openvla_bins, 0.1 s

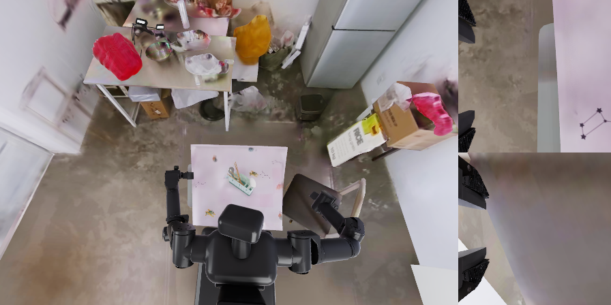R 721 438 1332, 47 50 72, 71 -71 3, 51. L -393 186 1424, -17 18 97, 2 98 -18, 82. Camera 1889, -1 -43 -90

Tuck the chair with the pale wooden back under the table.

136 126 130 125 127 116 157 128 128 128 128 128 128 255
